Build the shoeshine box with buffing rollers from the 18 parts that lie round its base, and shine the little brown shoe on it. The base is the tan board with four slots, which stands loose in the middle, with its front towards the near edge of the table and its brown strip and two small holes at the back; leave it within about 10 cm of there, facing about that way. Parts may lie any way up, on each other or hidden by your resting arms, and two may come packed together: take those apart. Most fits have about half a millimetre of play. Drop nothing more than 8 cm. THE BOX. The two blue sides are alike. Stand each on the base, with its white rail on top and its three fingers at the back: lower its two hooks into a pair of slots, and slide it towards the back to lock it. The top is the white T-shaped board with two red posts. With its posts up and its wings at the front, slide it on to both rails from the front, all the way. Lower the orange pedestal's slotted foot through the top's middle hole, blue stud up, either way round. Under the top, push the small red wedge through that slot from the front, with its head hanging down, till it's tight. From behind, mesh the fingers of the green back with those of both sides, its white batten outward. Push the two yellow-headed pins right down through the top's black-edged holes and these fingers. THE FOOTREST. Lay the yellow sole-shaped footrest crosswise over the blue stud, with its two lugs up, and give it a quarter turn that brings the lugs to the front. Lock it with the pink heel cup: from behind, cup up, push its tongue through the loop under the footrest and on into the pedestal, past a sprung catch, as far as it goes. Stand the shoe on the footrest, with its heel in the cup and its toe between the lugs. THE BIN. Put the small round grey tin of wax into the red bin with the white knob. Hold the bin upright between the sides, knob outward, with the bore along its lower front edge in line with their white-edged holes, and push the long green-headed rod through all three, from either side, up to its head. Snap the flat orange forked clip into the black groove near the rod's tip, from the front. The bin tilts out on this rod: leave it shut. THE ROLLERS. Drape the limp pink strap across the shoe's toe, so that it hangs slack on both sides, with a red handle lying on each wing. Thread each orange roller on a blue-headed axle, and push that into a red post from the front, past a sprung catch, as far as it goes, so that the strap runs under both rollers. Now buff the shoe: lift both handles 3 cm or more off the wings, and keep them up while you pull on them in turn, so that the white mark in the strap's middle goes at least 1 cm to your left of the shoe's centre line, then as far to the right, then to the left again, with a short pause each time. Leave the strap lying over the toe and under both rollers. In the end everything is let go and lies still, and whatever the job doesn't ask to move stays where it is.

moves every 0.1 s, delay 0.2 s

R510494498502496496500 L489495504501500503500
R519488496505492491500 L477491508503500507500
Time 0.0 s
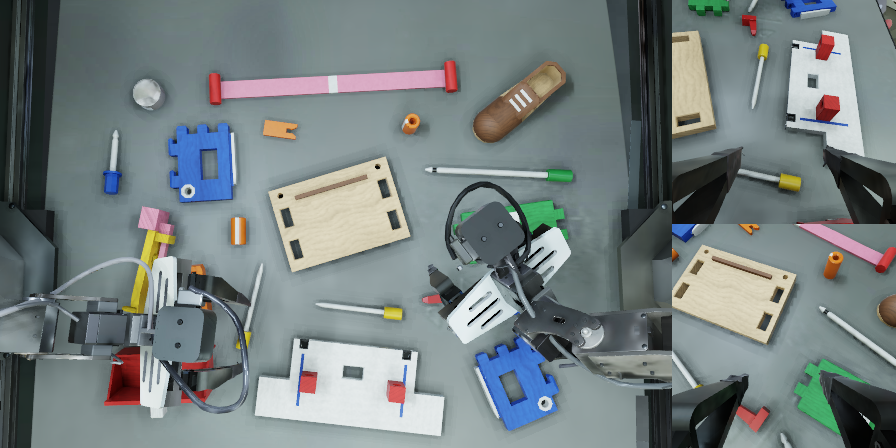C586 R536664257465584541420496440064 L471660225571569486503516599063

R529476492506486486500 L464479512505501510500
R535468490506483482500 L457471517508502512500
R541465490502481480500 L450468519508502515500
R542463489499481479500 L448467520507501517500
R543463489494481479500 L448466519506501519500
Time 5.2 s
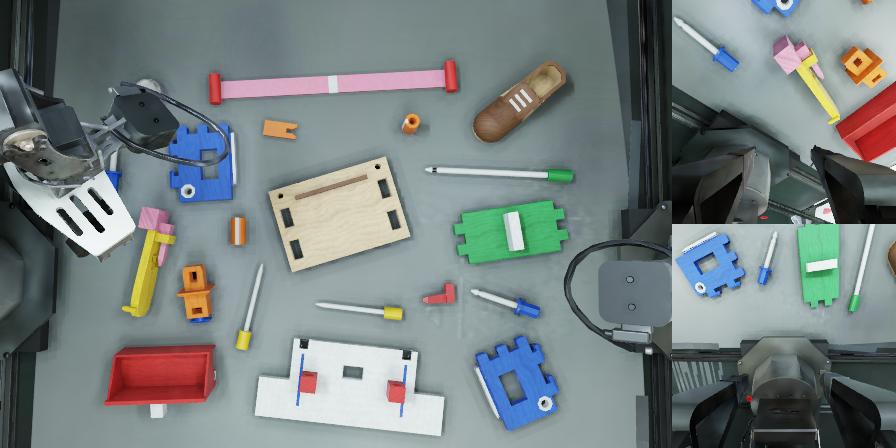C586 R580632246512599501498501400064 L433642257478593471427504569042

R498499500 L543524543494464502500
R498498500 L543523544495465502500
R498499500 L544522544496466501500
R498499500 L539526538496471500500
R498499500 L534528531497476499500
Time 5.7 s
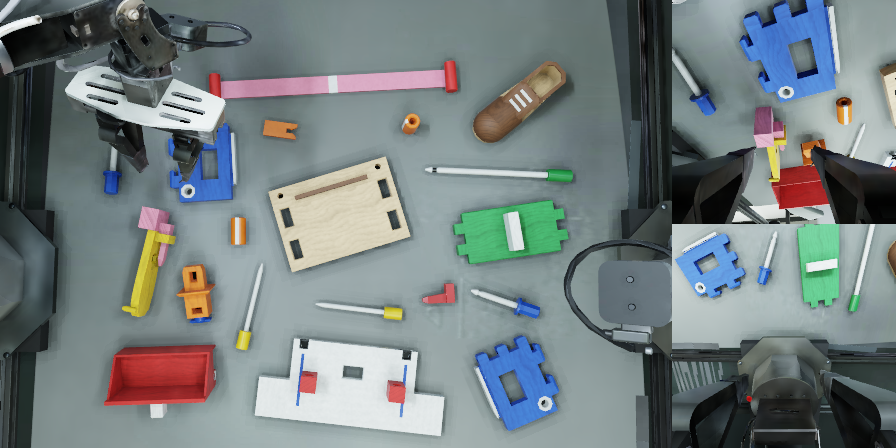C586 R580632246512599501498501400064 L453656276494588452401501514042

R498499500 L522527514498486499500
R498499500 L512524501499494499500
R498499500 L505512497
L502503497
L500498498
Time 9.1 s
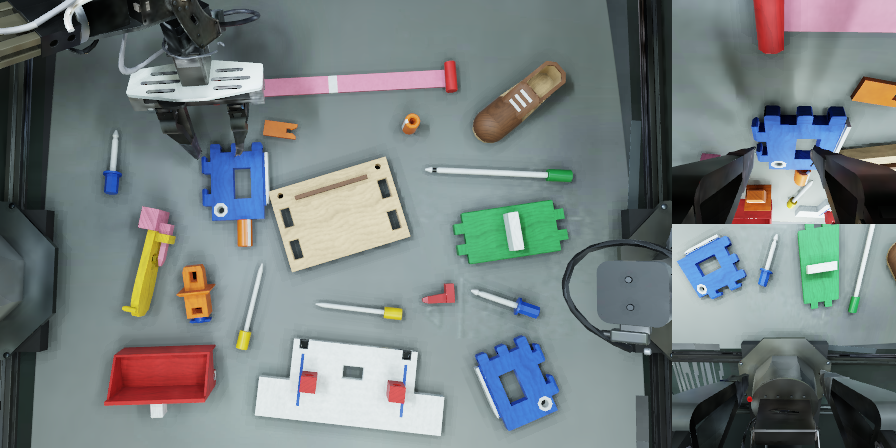C586 R579631245512599501498501400064 L462670282504586450400500493042

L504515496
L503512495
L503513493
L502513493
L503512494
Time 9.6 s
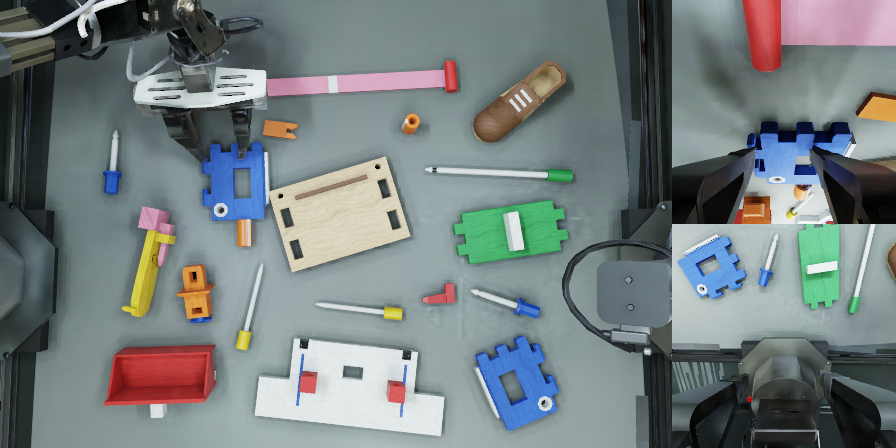C586 R579631245512599501498501400064 L462674282504586449400501493041

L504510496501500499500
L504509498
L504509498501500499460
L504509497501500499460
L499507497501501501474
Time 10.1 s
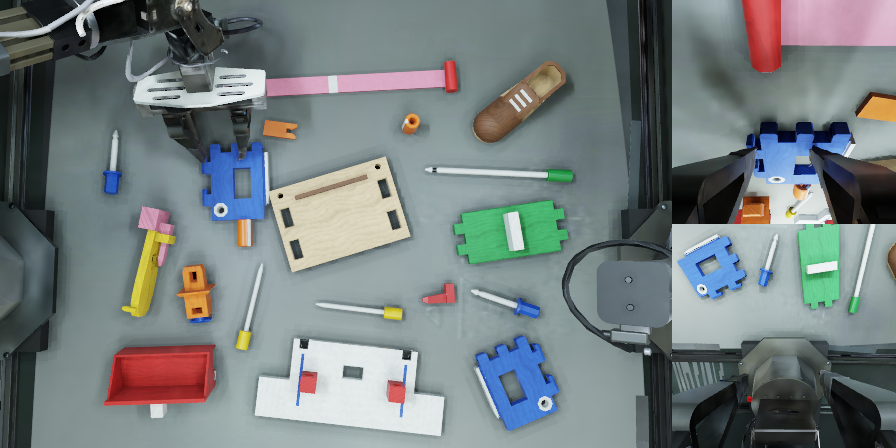C586 R579631245512599501498501400064 L463674282506586449400503492033

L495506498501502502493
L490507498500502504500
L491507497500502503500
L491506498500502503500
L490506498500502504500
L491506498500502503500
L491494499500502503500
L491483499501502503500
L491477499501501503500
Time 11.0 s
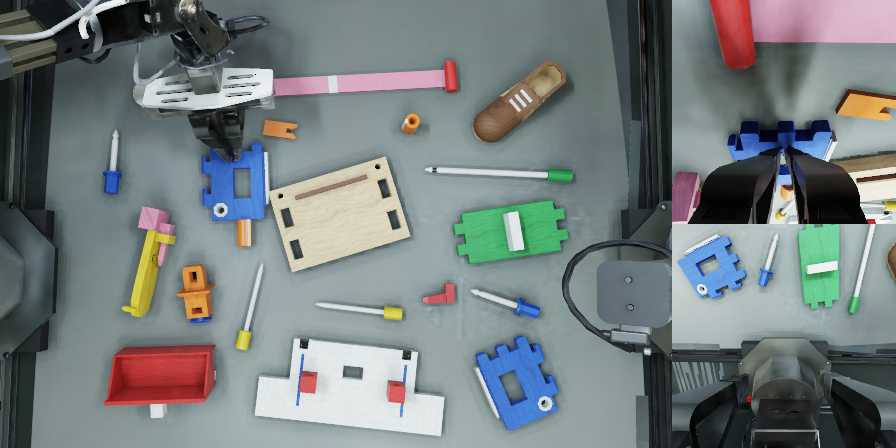C586 R579631245512599501498501400064 L466674282509586451401506491000

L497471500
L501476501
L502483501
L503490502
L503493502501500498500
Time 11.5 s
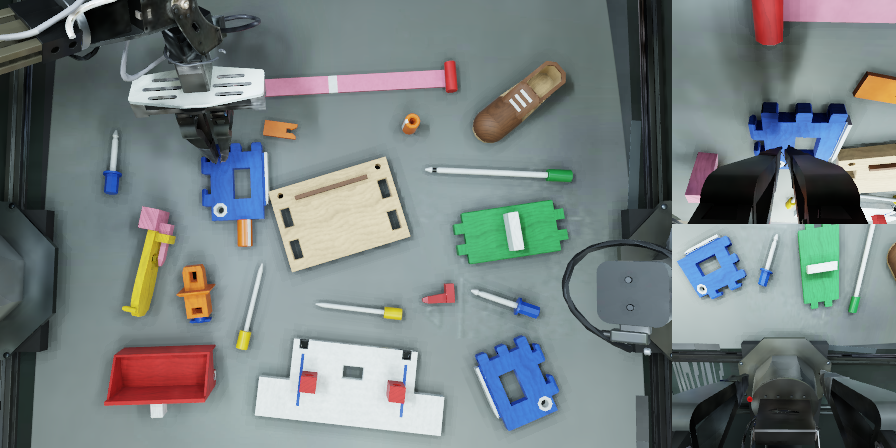C586 R579631245512599501498501400064 L462670281504586450400500492000

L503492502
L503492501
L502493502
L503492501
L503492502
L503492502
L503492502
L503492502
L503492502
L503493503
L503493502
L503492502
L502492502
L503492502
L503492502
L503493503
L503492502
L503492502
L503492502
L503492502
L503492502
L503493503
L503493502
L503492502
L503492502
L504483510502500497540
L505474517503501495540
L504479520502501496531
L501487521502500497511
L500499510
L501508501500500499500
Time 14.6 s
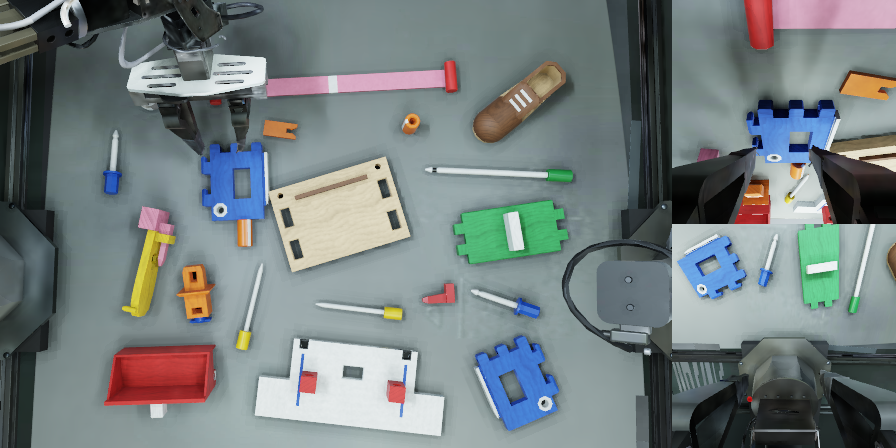C586 R579631245512599501498501400064 L463667284505587450400502493040

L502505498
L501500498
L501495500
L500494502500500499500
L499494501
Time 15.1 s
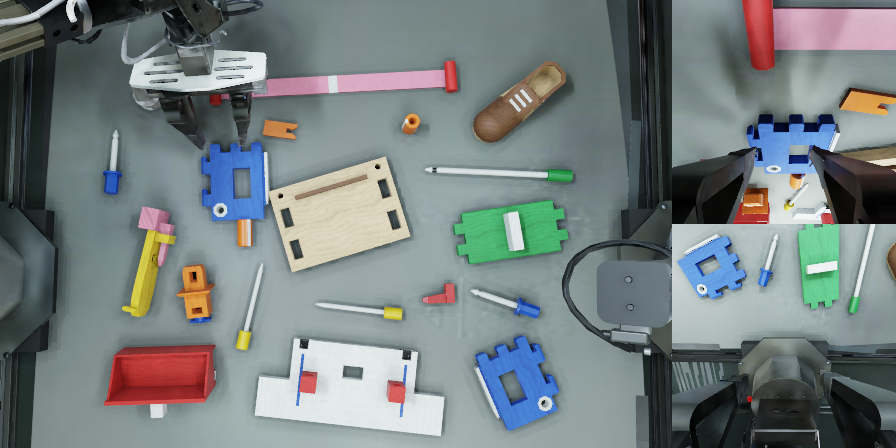C586 R579631245512599501498501400064 L463669285505587450400502493041

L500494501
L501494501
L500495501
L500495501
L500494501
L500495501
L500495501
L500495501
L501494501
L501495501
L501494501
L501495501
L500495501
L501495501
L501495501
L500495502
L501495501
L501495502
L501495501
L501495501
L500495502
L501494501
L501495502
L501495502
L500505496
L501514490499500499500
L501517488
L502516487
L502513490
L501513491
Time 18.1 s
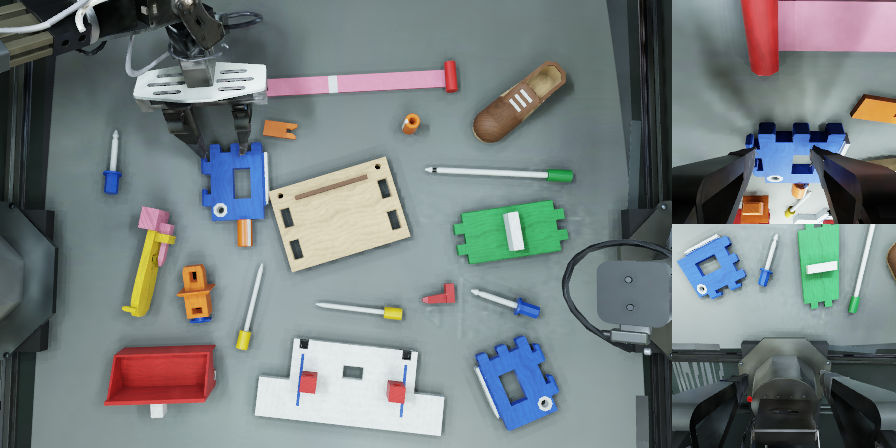C586 R579631245512599501498501400064 L463674283505586450400502492041

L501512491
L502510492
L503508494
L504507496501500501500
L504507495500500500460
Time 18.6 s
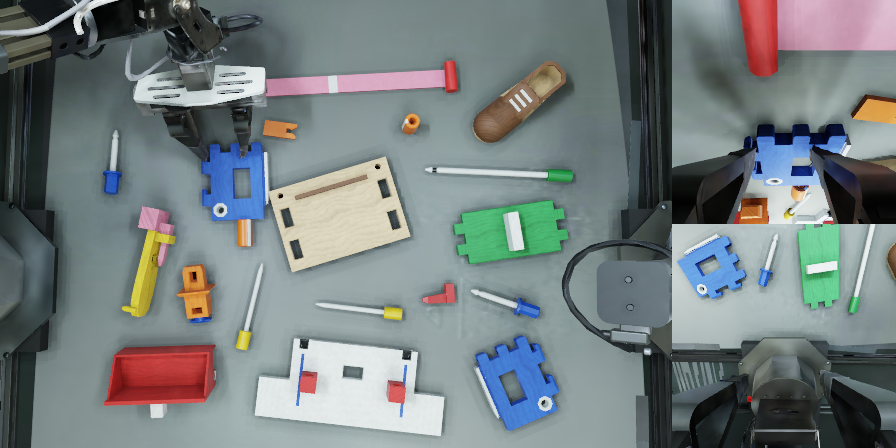C586 R579631245512599501498501400064 L463675283507586450400503492041

L503507495500500501460
L502506495500501501472
L498505496500502502492
L495505496500502503500
L495505496500502503500
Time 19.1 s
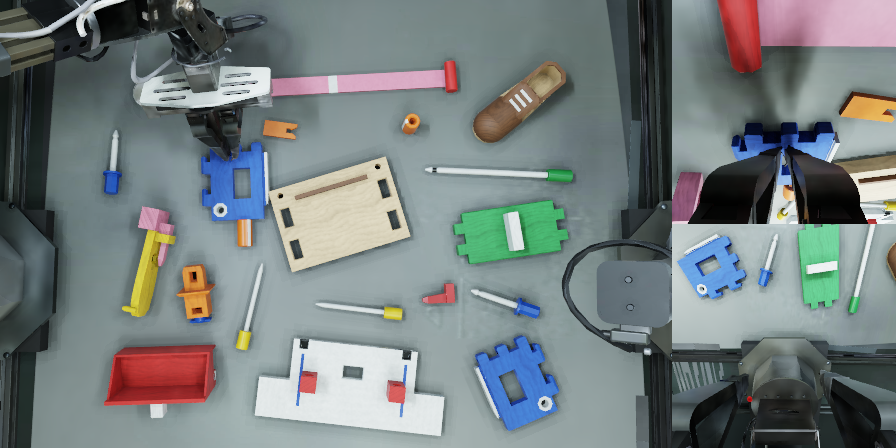C586 R579631245512599501498501400064 L465674282509586450401505491000

L495505496
L494506496
L494506496
L495494496
L496483497500501502500
L496477497
L500471500
L502477501
L504484503
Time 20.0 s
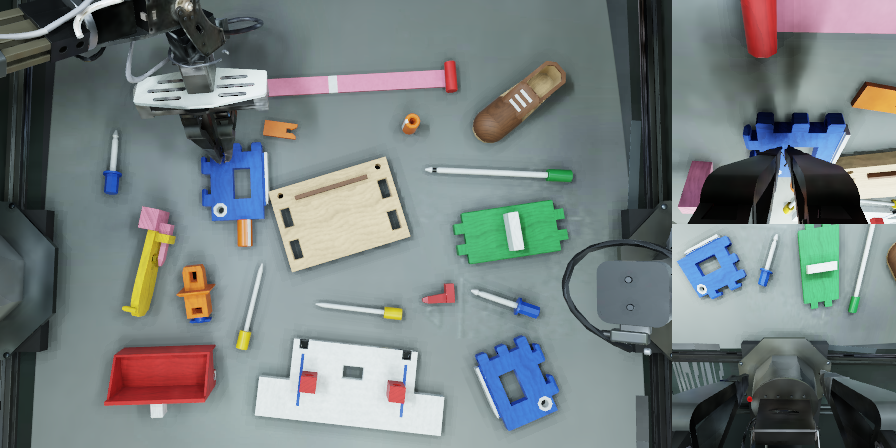C586 R579631245512599501498501400064 L463672281505586449400501492000

L503490503
L503492502501500498500
L502492502
L503492502
L503492502
L503492502
L502492502
L502492502
L502492502
L503492502
L502492502
L502494501
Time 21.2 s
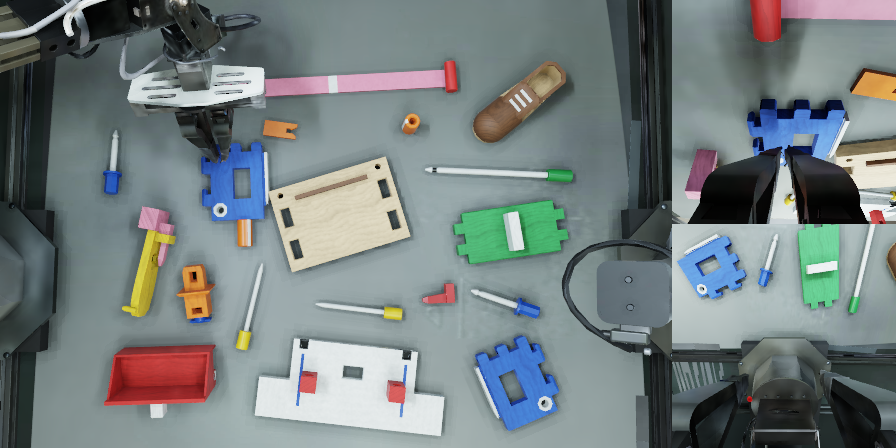C586 R579631245512599501498501400064 L462669281505586449400501492000

L503494502
L503493503
L503494502
L502494501
L503494502
L502494502
L502494502
L503494502
L503494502
L503494502
L503494502
L502494502
L502495502
L502497501
L502498501
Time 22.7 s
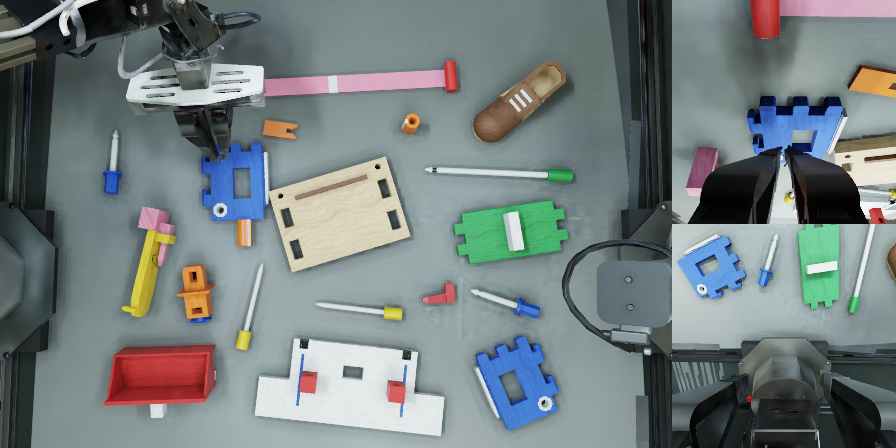C586 R579631245512599501498501400064 L463668281506586449400502492000

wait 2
L501496506500500500540
L501494512499500501540
L500497515499500501531
L498502517500499501511
L497512507499500502500
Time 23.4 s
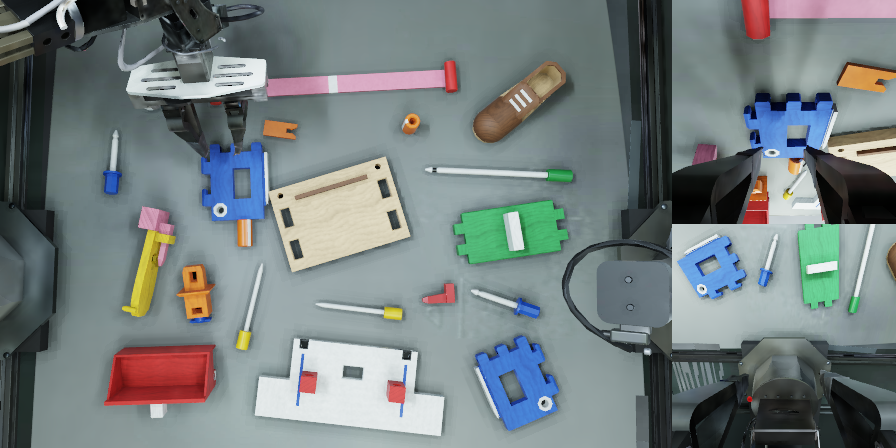C586 R579631245512599501498501400064 L464666282506586450400503493035

L497519497
L498517494
L497512494
L496505497
L496500500499500501500
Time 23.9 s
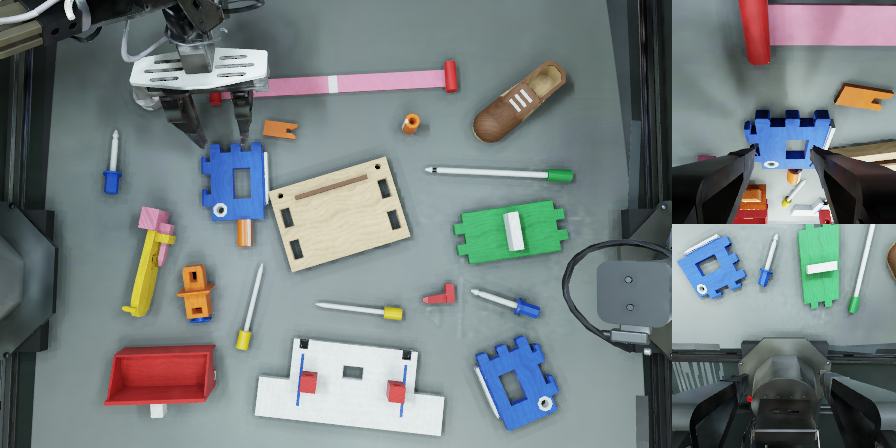C586 R579631245512599501498501400064 L464668285506587450400502492041

L497501500
L498501500
L497501500
L498502500
L498501501
L498501500
L499501500
L498501500
L498501500
L498501500
L498501500
L499501500
L498501501
L498501500
L498502500
L498501500
L498501501
L498501501
L498501501
L498501501
L498501501
L499501500
L498501501
L499501500
hold
L498511496
L498520492498500500500
L497522490
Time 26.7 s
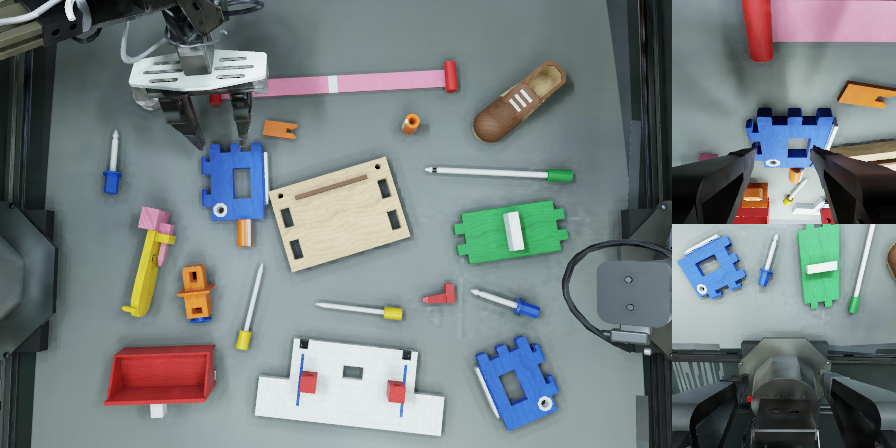C586 R579631245512599501498501400064 L463668285505586450400502493041

L497521489
L498514491
L498510493
L500503495
L500498497499500501500
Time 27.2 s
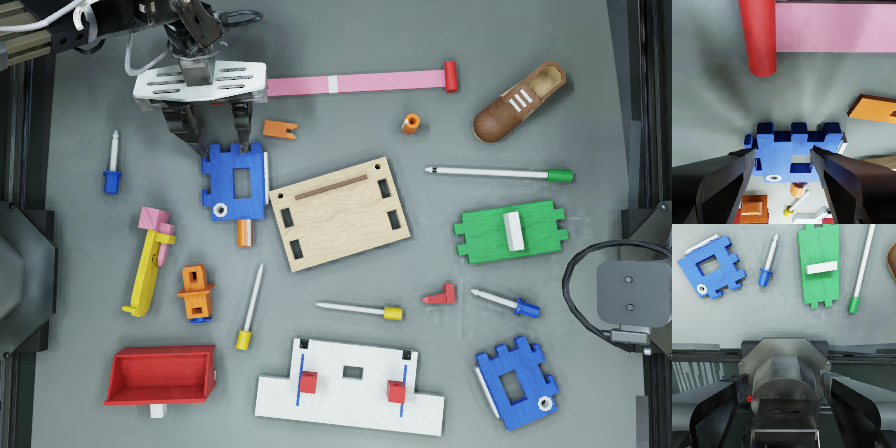C586 R579631245512599501498501400064 L463673283506586450400503492041

L500499497
hold
L501500499
hold
hold
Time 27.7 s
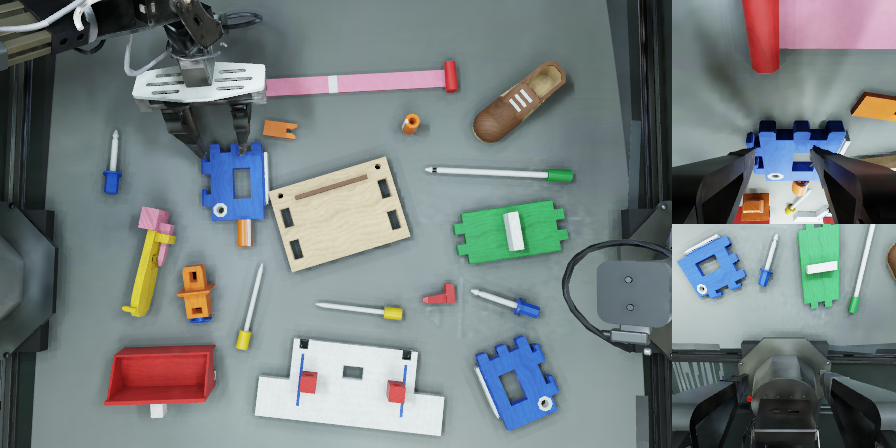C586 R579631245512599501498501400064 L462673283506586449400502492041

hold
L501500498
hold
L501500498
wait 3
L501508496
L501516491500501501500
L499519489
L497518489
L496517490
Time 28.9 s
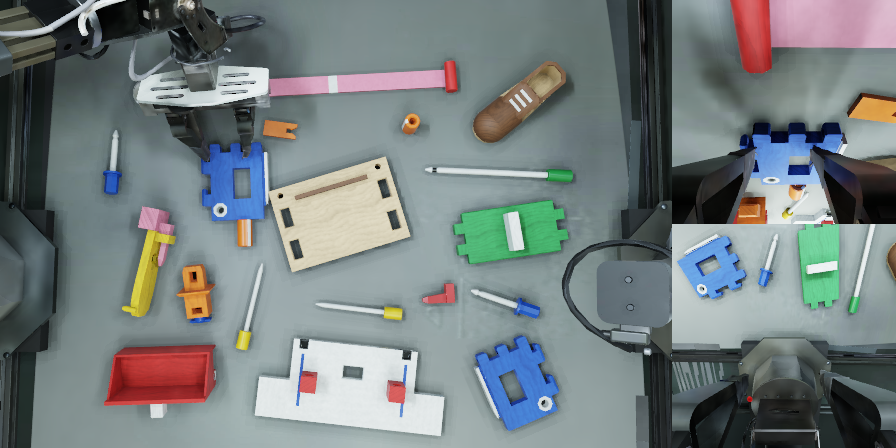C586 R579631245512599501498501400064 L463674282506586450400503492041

L498516491
L498513494499501502500
L500509497500500501500
L499511496499500501460
L499512495499501501460
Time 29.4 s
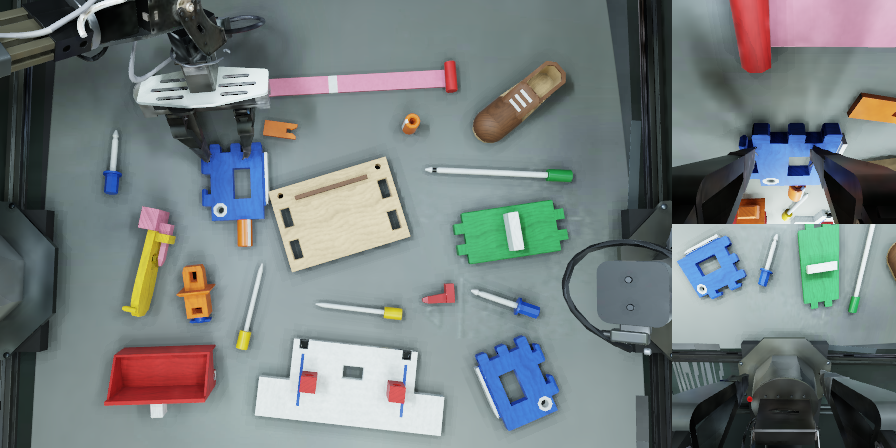C586 R579631245512599501498501400064 L464675282507587450400503492041

L498511495499501502472
L492511496499502504492
L490512497499502504500
L490512496499502504500
L491512496499502504500
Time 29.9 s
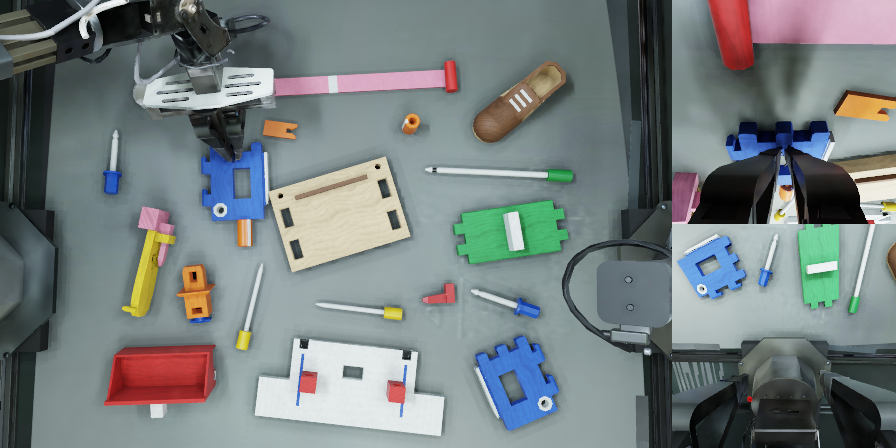C586 R579631245512599501498501400064 L466674282510587451401506490000

L490512496498502504500
L490512496498502504500
L491501496499502504500
L490492497499501504500
L492485497499502503500
L496479499
L499485500
L500492501
L499495501
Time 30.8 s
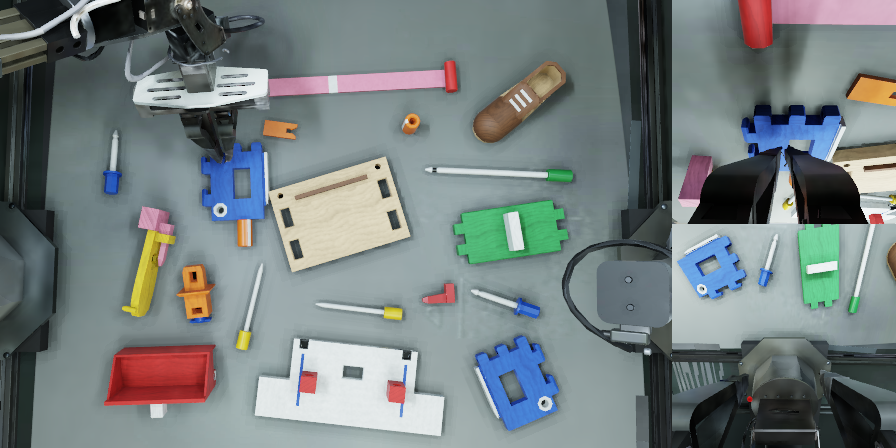C586 R579631245512599501498501400064 L463670281506586449400502492000

L499494500500500500500
L498496500
L498498501
L499498501
hold
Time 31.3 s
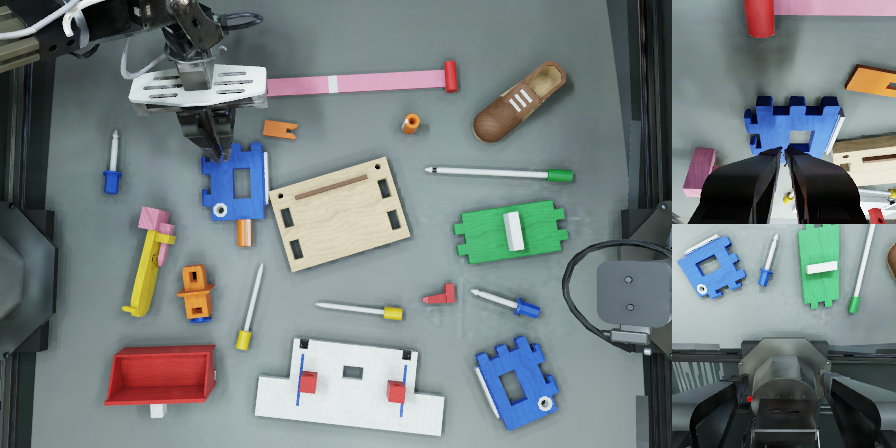C586 R579631245512599501498501400064 L463669280505586449400502492000

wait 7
L499498506499500500540
L498495511498500501540
L499497517499500500531
L498502518499500500511
L499512507
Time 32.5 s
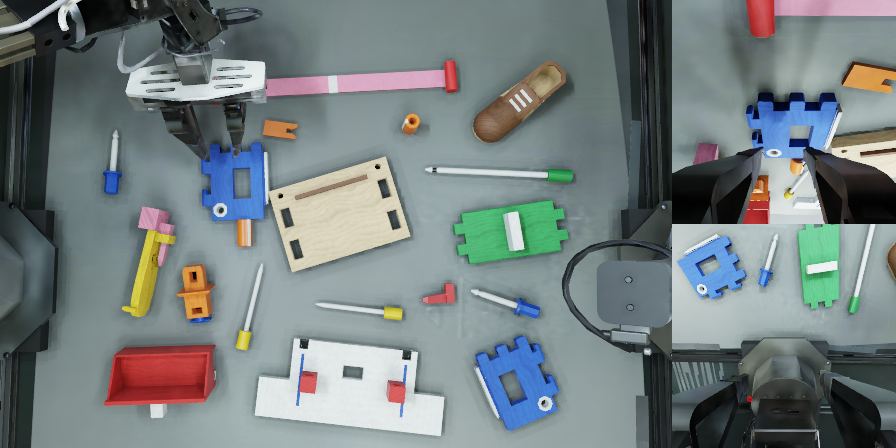C586 R579631245512599501498501400064 L463666282505586449400502493035

L499518497499500501500
L500516494
L499512495
L499504498
L500499501500501500500
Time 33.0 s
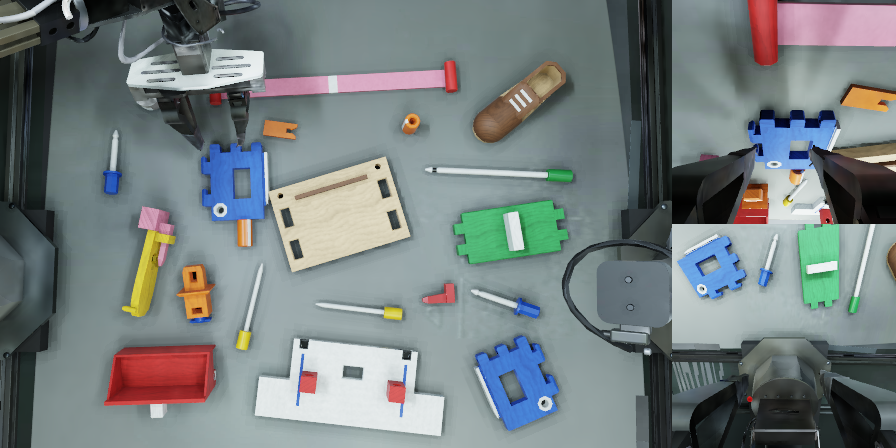C586 R579631245512599501498501400064 L463669285506586449400502492041

hold
hold
hold
hold
hold
hold
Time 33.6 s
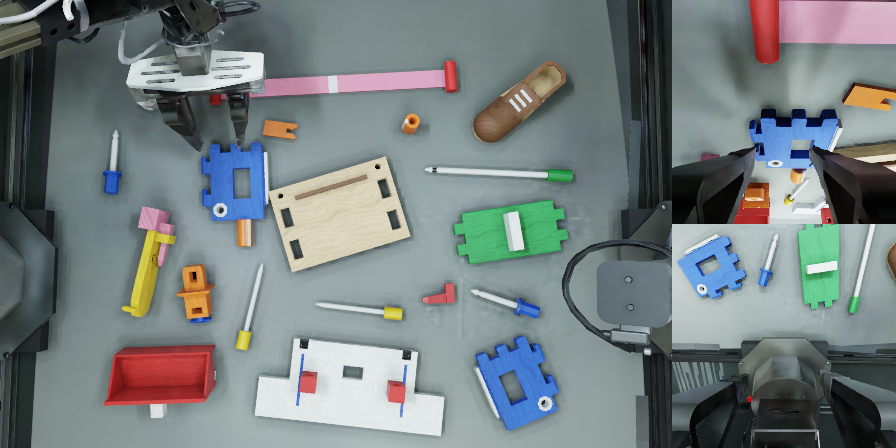C586 R579631245512599501498501400064 L462668285505586449400501492041

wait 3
L500511495499500501500
L500521489
L499523487
L498521487498501502500
L497513490497500502500
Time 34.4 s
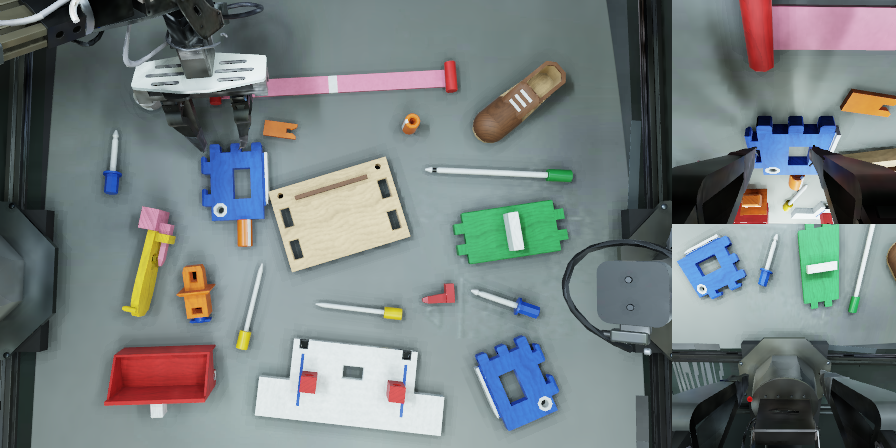C586 R579631245512599501498501400064 L463671284506586450400502492041

L497508493
L497501497499500501500
L497495500500499500500
L497496501
L498497499
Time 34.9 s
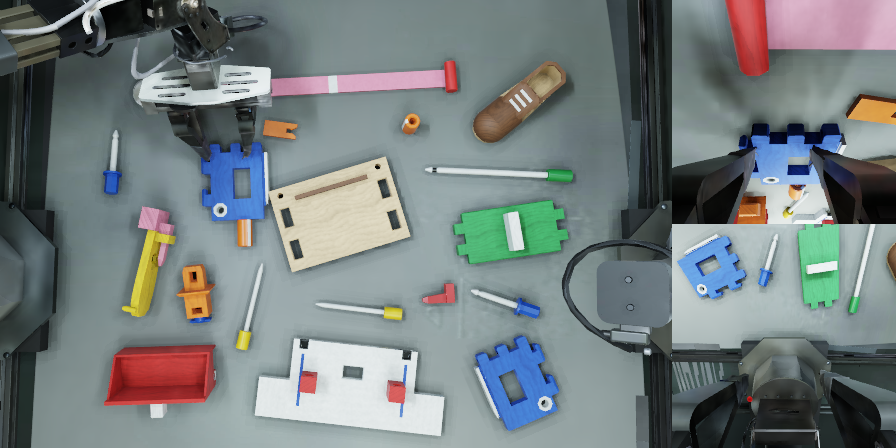C586 R579631245512599501498501400064 L464674282505586449400502493041

L497498499
L497498499
L498497499
L497498499
L497498499
L497498500
L497498499
L497498499
L497498499
L497498499
L497498500
L497498499
L497498499
L497498500
L498498500
L497498499
L497498500
L497498499
L497498500
L498498499
L497498500
L497498500
L497498500
L497503495
L496508493500499501500
L496511491
L496512490
L497512491
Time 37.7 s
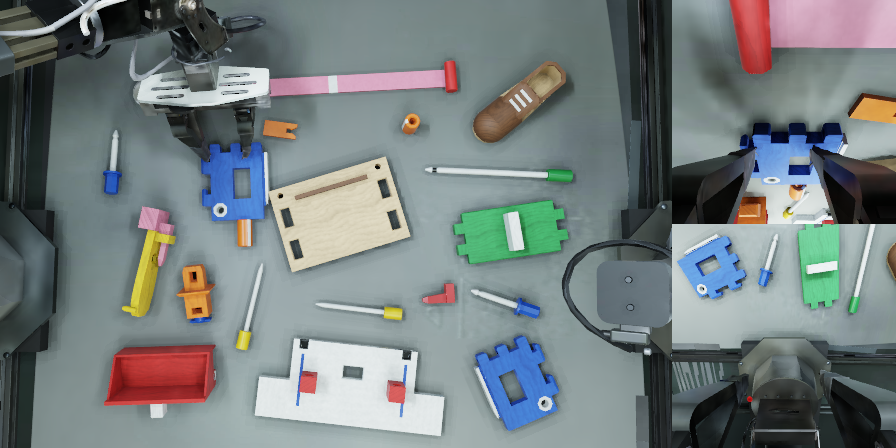C586 R579631245512599501498501400064 L463674282506586450400502492041

L497511491498500502500
L498509494
L499506496499500501500
L498507496499500502460
L498508495499500502460
L497507495499500502473
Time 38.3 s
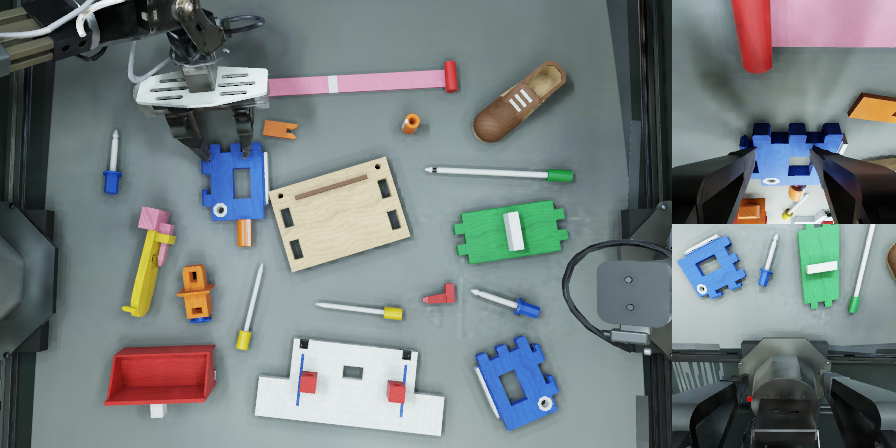C586 R579631245512599501498501400064 L464674282507586450400504492034

L494508496499501503493
L493508496499501503500
L493508496499500503500
L493507496499500503500
L493507496499501503500
L494507496499501503500
L493497496499500503500
L494486496
L495480497
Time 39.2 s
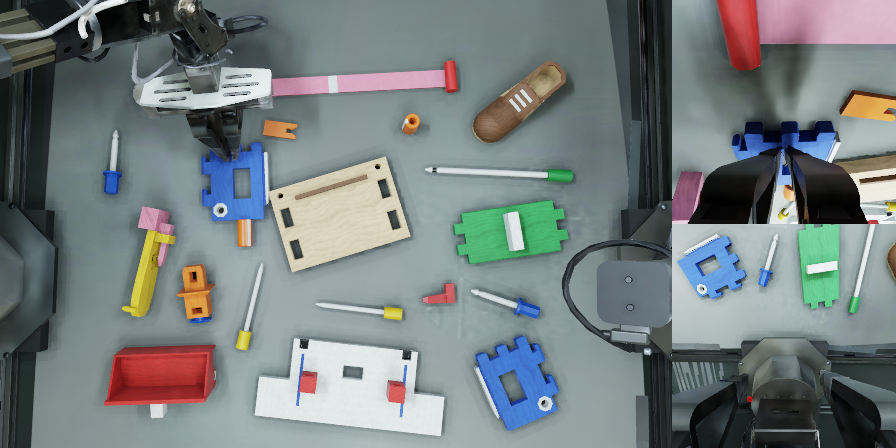C586 R579631245512599501498501400064 L465674282508586450400505491000

L498475499
L500483499
L500491500
L499496499
L500496499500500500500
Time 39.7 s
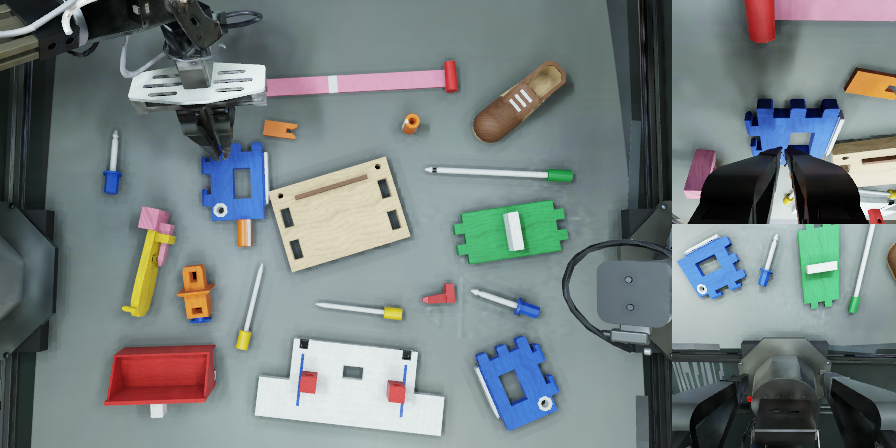C586 R579631245512599501498501400064 L463669281506586449400502492000

L500497499
L500497499
L501497500
L501498500
hold
hold
L500498500
L500498500
hold
L501498500
L501498500
hold
L500498500
L500498499
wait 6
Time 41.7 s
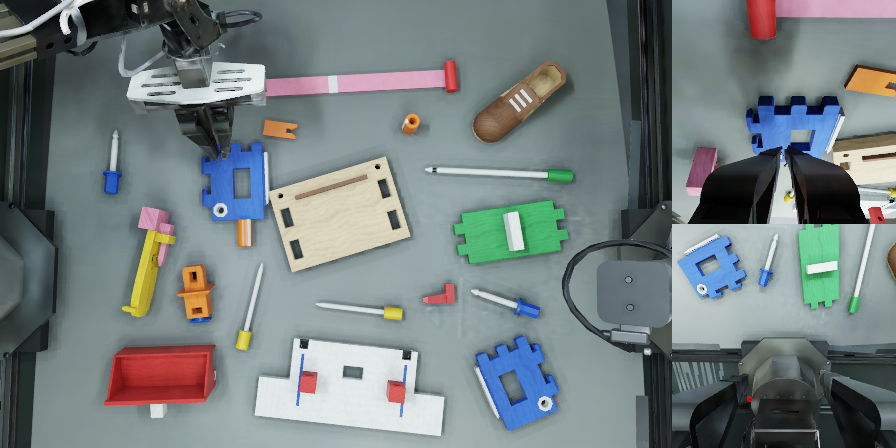C586 R579631245512599501498501400064 L463668281506586449400502492000

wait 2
L499498506499499500540
L499496511499499501540
L499497516500500501531
L498502518500500501511
L498512509
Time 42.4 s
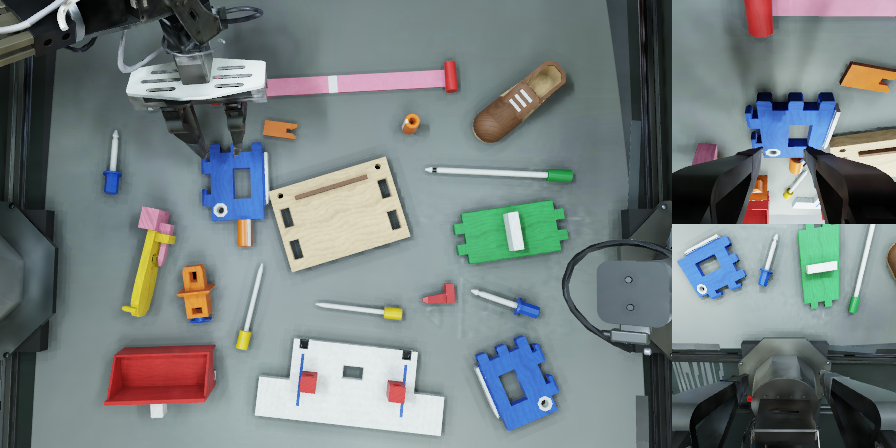C586 R579631245512599501498501400064 L463666282506586449400502493035

L498519498498500501500
L498517496
L497512495
L497505499
L498500501499500501500
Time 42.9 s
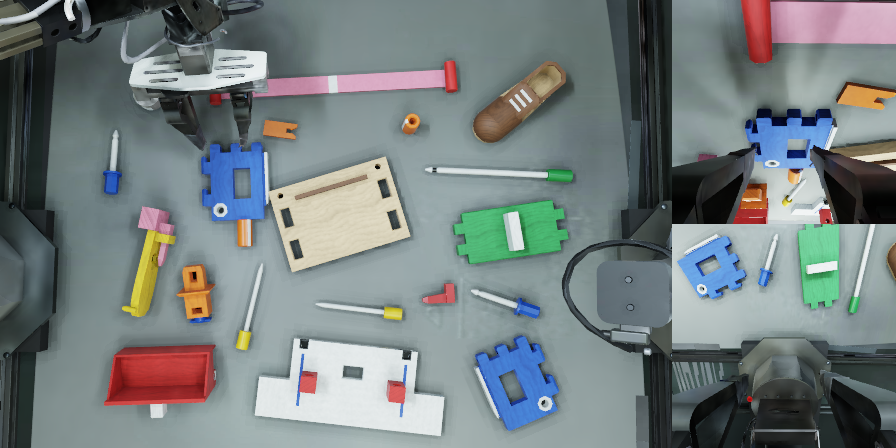C586 R579631245512599501498501400064 L463668285506586450400502492041

L498500501
L498501501
L499502502
L500501502
L500501502
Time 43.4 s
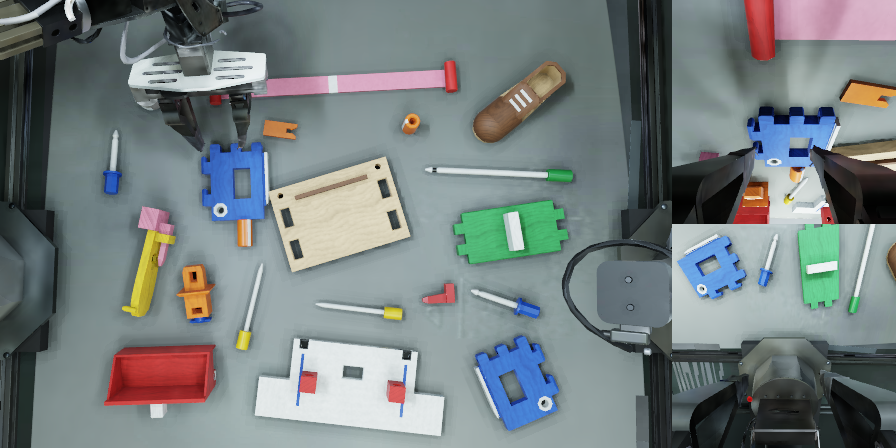C586 R579631245512599501498501400064 L463668284505586449400501493041

L500502502
L500501502
L500502502
L500502502
L500502502
L500502502
L499502502
L500501502
L500502502
L499502501
hold
L499502501
L499502501
L499502501
L499502501
hold
L499502501
L499502501
L499502501
L499502501
L498511496
L498521492
L497524490
L497521489
L497514490
L497509492497501501500
L498502494
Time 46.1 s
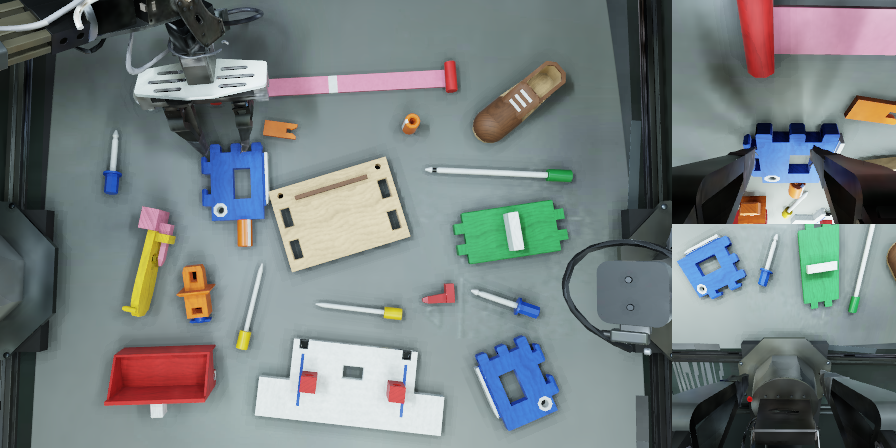C586 R579631245512599501498501400064 L463673284506587451400502492041

L498496497499500501500
L499497498
L500498499
L500498498
L501498499
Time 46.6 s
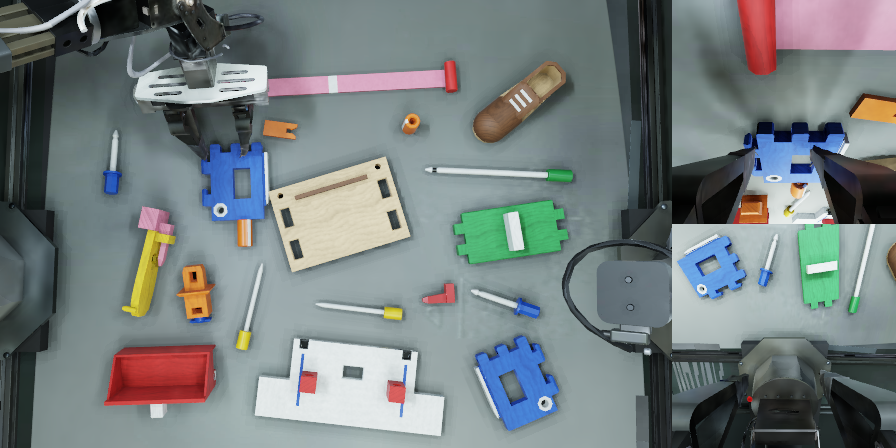C586 R579631245512599501498501400064 L463674283505586449400502492041

L501498499
L501497499
L501498499
L500498498
L500498499
L500498499
L500498498
L501498499
L501498499
L500498498
L501498499
L501498499
L500498499
L500498499
L500498498
L500498498
L501498499
L501498499
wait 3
L500505494
L501512490499501500500
L500514490
L499515489
L498514490
L498513491
L498511494
